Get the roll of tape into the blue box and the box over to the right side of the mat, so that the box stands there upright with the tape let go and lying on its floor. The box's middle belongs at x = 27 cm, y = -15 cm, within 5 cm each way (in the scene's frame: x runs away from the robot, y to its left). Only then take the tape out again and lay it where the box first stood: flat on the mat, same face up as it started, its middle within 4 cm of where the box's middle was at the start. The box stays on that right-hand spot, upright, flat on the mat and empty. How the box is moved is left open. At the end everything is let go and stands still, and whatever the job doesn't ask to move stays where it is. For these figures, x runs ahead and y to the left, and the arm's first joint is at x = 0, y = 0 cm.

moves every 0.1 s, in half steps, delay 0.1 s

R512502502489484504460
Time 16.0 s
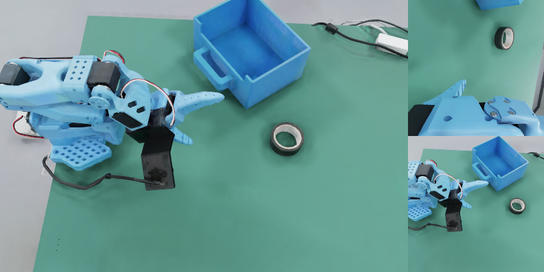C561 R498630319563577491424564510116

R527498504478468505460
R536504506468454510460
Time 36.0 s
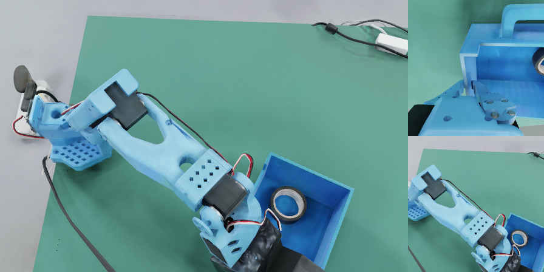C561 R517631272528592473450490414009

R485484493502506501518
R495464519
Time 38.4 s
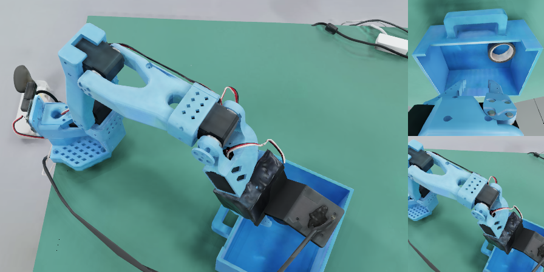C561 R522623290541588476449500414029

R516558513504492508500
R514552511503492505500
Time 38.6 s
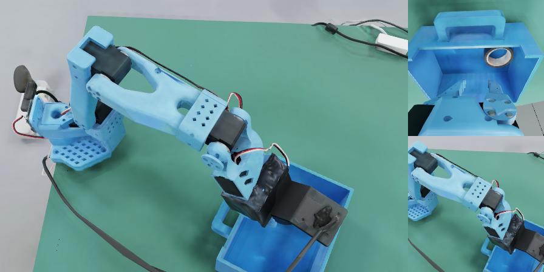C561 R524628291541589478451500413029

R508532506
R505528507502496504500
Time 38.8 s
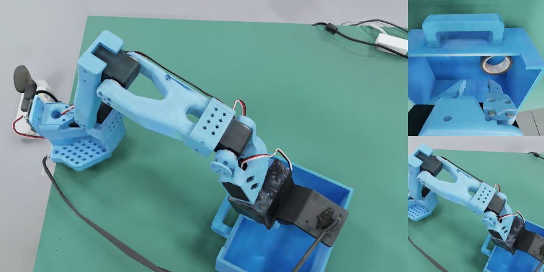C561 R525632292540589479453501412029

R508528506
R506530505502496504500
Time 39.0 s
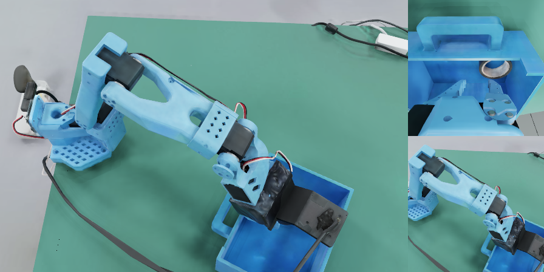C561 R526634293539590480454501411029

R506522502
R506520502
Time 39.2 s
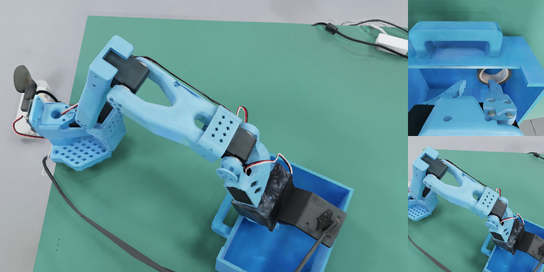C561 R526637293538591481454501411029

R506518502500496500500
R505518504
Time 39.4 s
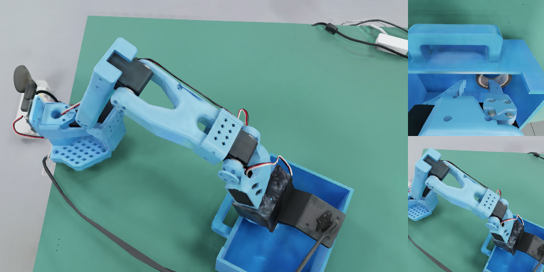C561 R526639294537591482455501411029

R505516504500498503500
R506516502
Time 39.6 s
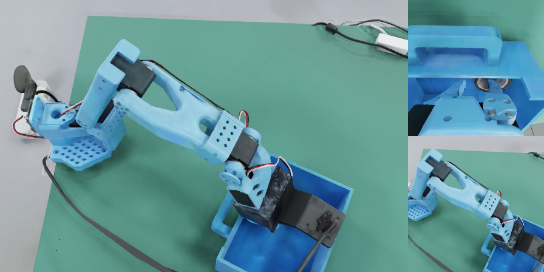C561 R527640294537591482456501410029

R506508499
R503504500
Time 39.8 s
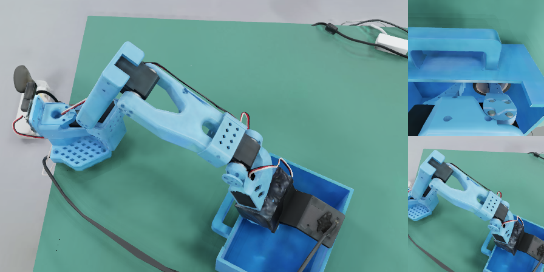C561 R527642294536592483456501410029

hold
hold
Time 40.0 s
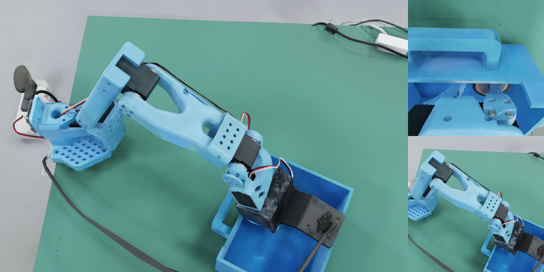C561 R527642294536592483456501410029

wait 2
R503502500500498500472
R500502500500500500472
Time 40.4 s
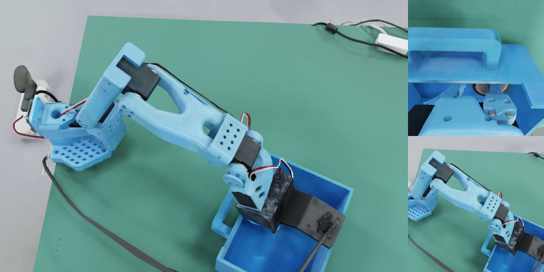C561 R527642294536592483456501410023

R500500500500500500483
R498500499500500500493
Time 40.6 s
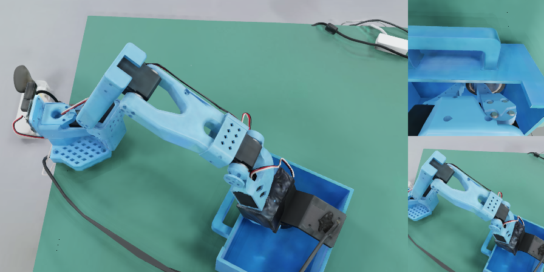C561 R527642295536592483456501410008

R500500500500500500493
R500500500500500500493
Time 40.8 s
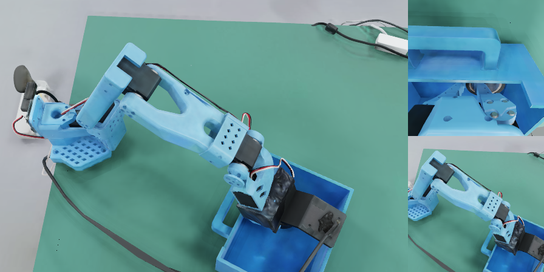C561 R527642295536592483456501410008

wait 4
R492474488500504500493
R484448479500510500493
R483412473498512496493
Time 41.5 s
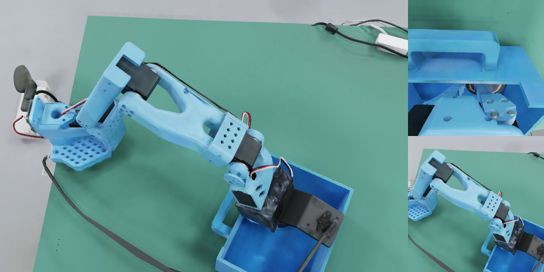C561 R526640294534593484456500410008

R483390473497512495493
R486398514497498495493
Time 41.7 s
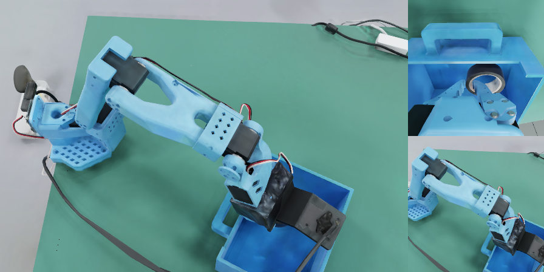C561 R524631292533593483452500412008

R485414553497484495493
R489450571498474496493
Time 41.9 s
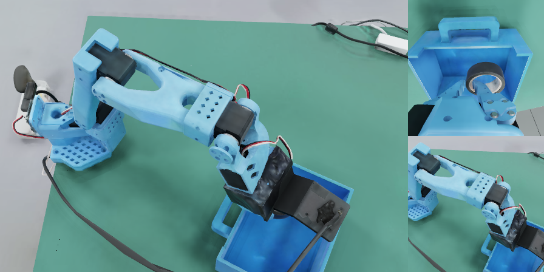C561 R522622294534592482453500412008

R493482575498472496493
R492498563500476500493
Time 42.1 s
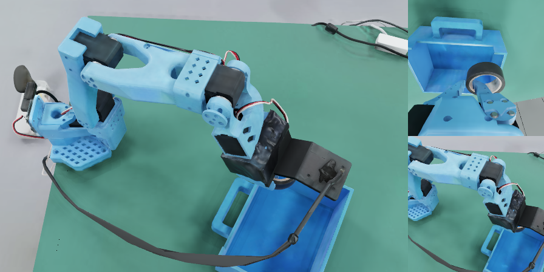C561 R521617301538591485462500408008

R495494563500474497493
R494494570500470497493
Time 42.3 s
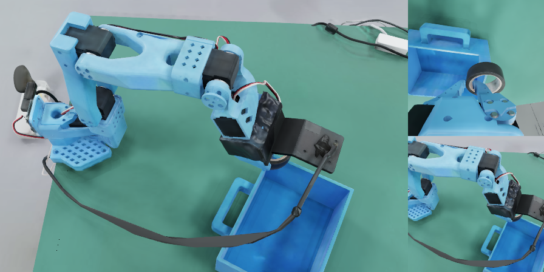C561 R521617308538592489470500405008

R496496556501476498493
R494496555500476497493
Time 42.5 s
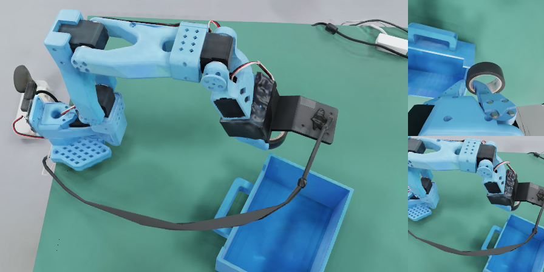C561 R520617315539592493480501402008

R493496566500470497493
R495494550500478497493
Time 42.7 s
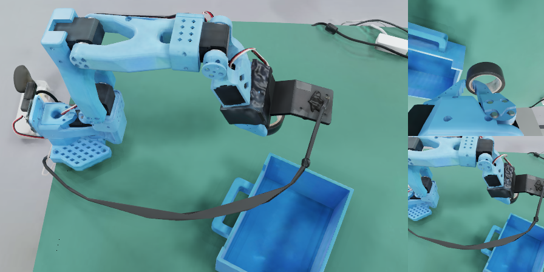C561 R520617321540592496489501401008

R495496550500476497493
R492496563501470498493
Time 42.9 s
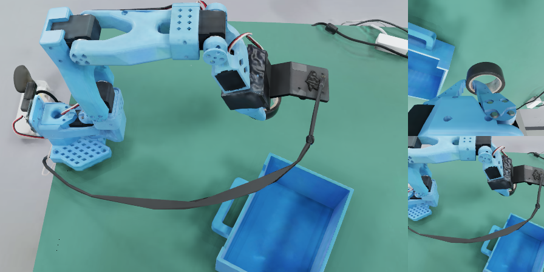C561 R519617326540592500498501400008

R494496549501478498493
R494496549501478498493
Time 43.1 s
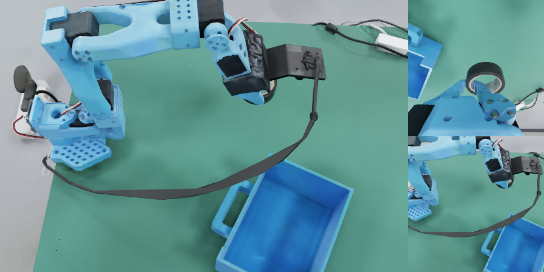C561 R519617332540592504508501400008

R492496563501470498493
R494496549501478498493
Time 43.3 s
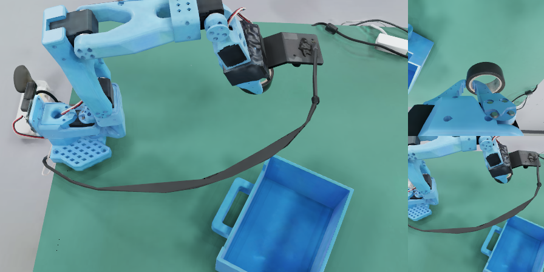C561 R518617337539592507516501401008

R495500547500478500493
R495500563500472500493
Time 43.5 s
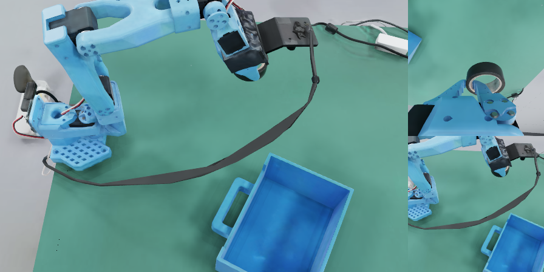C561 R517617342539592510524501403008

R494500552500478500493
R496512549500480500493
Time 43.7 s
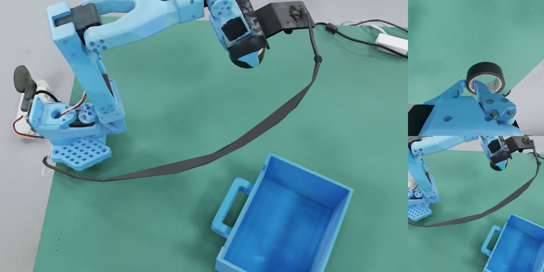C561 R516617348537592514534501406008

R499524558500476500493
R497526557500478500493
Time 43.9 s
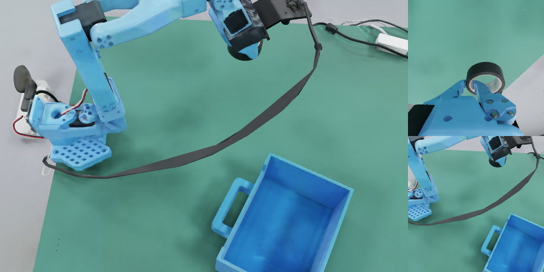C561 R516619353536592517540501409008

R500542538501486498493
R505558525501492498493
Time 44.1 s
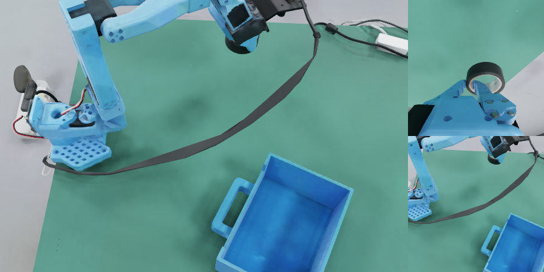C561 R517622359536591520547501412008

R500566516497494503493
R498544512
